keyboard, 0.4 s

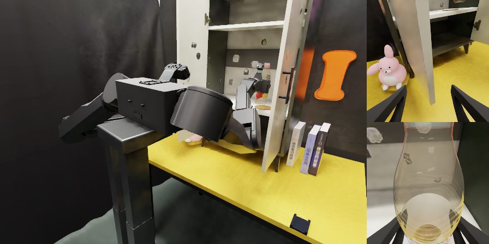R 432 187 1087, 69 13 71, 72 3 -70, 59. L -75 386 1074, 90 19 40, 39 9 -92, 63. Base. Camera 663, 0 34 94, 100 0 0

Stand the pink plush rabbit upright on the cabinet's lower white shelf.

R> d34 f3 w41 k1 e3 l2 x11 L> a29 f7 w50 i1 q3 j1 B 0 0 0.1
